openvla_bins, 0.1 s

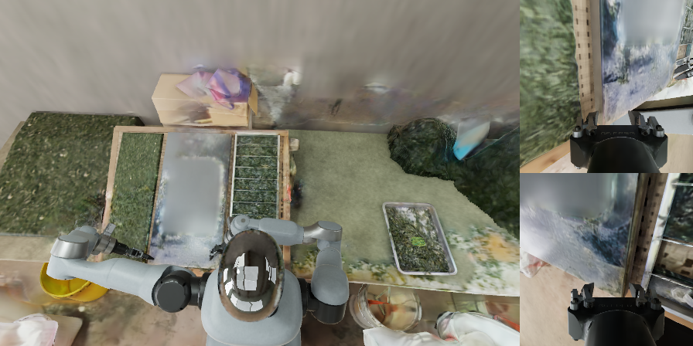R -206 412 1293, -44 66 61, 87 16 46, 64. L -527 407 1303, 69 46 56, 69 -17 -71, 56. Camera 1388, 1 -54 -84

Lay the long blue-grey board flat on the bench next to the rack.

128 129 127 127 128 128 155 128 129 127 127 127 128 135
